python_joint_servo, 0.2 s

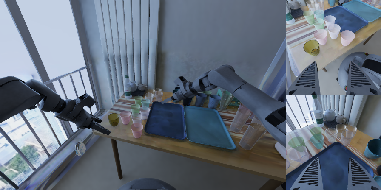R joints -21 -42 -37 -89 47 -64 15, 584 -151 131, 58 40 -71, 57 -82 0, 88. L joints 68 64 -8 -129 -28 72 -54, 334 239 123, 37 -44 -82, -77 -64 0, 99. Base. Camera -118 26 580, 87 1 -50, 0 -100 0
right.servo_j([-0.363, -0.733, -0.650, -1.555, 0.822, -1.113, 0.267])
right.gripper.move(0.088)
left.servo_j([1.184, 1.109, -0.138, -2.254, -0.484, 1.261, -0.951])
left.gripper.move(0.099)
base.move(0.000, 0.000, 0.000)

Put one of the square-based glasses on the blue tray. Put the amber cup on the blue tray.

right.gripper.move(0.089)
left.gripper.move(0.100)
base.move(0.009, -0.003, 0.008)
